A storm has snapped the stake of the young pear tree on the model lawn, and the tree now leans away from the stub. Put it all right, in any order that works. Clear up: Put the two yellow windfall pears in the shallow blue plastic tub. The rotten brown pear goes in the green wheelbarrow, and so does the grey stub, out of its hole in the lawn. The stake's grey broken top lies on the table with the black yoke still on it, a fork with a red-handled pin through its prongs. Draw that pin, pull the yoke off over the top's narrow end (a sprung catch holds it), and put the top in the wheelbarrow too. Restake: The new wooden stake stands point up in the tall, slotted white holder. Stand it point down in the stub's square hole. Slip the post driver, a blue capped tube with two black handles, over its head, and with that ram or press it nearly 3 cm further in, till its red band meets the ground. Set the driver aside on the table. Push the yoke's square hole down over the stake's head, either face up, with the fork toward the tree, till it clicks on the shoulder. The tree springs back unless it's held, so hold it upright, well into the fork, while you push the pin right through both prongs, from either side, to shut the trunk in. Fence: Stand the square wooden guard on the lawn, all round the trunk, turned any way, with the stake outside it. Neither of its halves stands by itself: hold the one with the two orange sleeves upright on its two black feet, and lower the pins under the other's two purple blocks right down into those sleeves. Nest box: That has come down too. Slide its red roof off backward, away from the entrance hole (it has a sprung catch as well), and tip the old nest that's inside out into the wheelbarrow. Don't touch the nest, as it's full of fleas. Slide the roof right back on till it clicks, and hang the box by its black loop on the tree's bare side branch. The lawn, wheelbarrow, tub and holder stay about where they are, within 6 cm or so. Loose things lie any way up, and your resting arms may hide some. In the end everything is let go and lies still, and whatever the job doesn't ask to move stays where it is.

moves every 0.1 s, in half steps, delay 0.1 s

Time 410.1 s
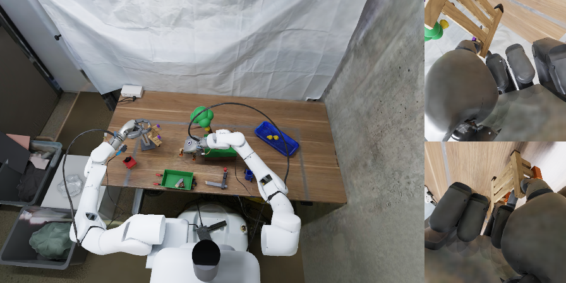C559 R477793405505598519593502464010e570746336 L424756426592536516477517596010e386738294

R519472451495522510493 L563518518507516512493
R521472443495524512493 L573520518507518512493
R526480460493524512493 L571516520507516512493
R533486478493524512493 L573516520507516512493
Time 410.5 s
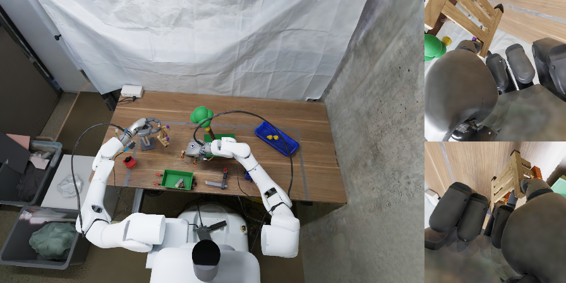C559 R480787396501599516587507451010e575754325 L435760429590543508486511598010e388740301

R540488492495524510493 L575516520507516512493
R524492493496514506493 L549508513504510506493
R524494497496514506493 L547508515504510504493
R532488504494520508493 L557518521505510510493
